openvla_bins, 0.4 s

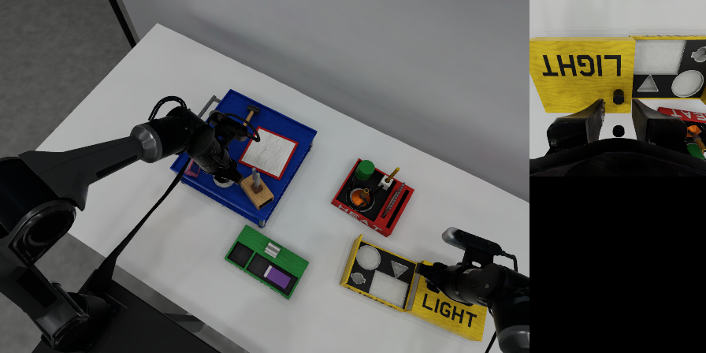R 357 214 689, 7 25 97, -91 -37 16, 33. L -96 -15 765, 11 26 96, -79 -57 25, 31. Camera 835, 0 -39 -92

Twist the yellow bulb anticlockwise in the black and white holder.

128 128 128 128 128 128 86 128 128 128 129 128 128 122
